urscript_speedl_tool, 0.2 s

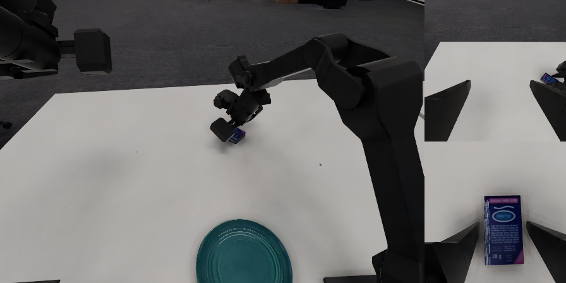R 37 441 519, -32 90 29, 67 0 75, 68. L -259 159 376, -3 64 77, 100 1 4, 86. Camera 460, -3 69 73, 100 4 0

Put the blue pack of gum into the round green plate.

speedl(in_tool([-0.002, -0.002, 0.003, 0.00, -0.01, 0.02]), a=5) # right
rq_move(70) # right
speedl(in_tool([0.000, 0.000, 0.000, 0.00, 0.00, 0.00]), a=5) # left
rq_move(0) # left
